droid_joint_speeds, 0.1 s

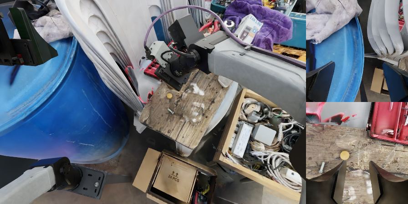R joints 40 126 103 -36 -16 -31, 380 45 74, 21 53 -82, 96 -27 6, 41. L joints 17 59 75 -52 13 9, 276 364 305, 82 1 -57, 2 -100 0, 87. Camera 62 0 558, 42 18 -89, 20 -97 -10

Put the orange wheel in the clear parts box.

[0.05, 0.02, -0.07, 0.05, -0.02, -0.03, 0.52, 0.00, 0.00, 0.00, 0.00, 0.00, 0.00, 0.00]
